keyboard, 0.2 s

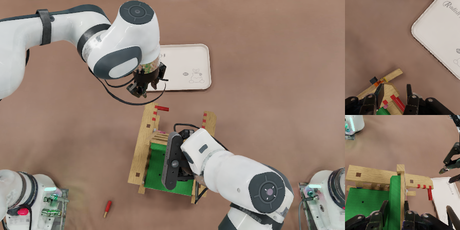R -18 741 177, -47 78 41, 15 -38 91, 26. L -92 788 380, -3 100 -2, 72 3 69, 36. Camera 1034, -2 94 35, 100 2 0

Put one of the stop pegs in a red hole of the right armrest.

R> x26 L> a11 w4 k1 e8
